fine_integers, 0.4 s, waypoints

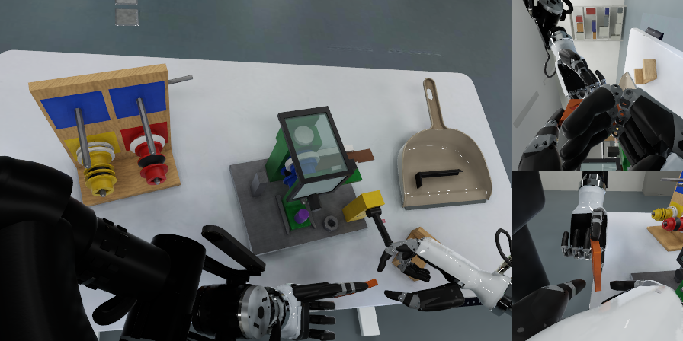R 207 -123 184, -11 93 -35, 99 12 -1, 29, tips -33 99 196, -38 152 215, -44 110 161, -64 116 153, -85 122 146. L 198 -67 170, 32 -95 0, 1 0 -100, 78, tips 38 88 191, 40 194 202, 46 120 151, 68 124 144, 89 128 137. Camera 146 195 762, 39 -19 -90, -7 -98 18
20739,-12294,18433,-13714,-15298,-9347,2875,-3338,9884,19618,-3774,15239,21524,-4361,11016,16072,-6435,11571,15280,-8507,12152,14577,19781,-6719,16997,-3314,20376,-20409,7804,3825,8797,19103,3973,19368,20186,4621,11961,15143,6756,12422,14410,8858,12785,13675

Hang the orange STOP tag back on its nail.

20687,-12336,18514,-13686,-15318,-9350,3364,-3334,9927,19593,-3780,15170,21512,-4361,11016,16071,-6435,11571,15280,-8507,12152,14577,27188,-677,18501,-7881,17938,-17780,6351,3825,8792,19102,3956,19439,20159,4621,11961,15142,6756,12422,14410,8854,12784,13667
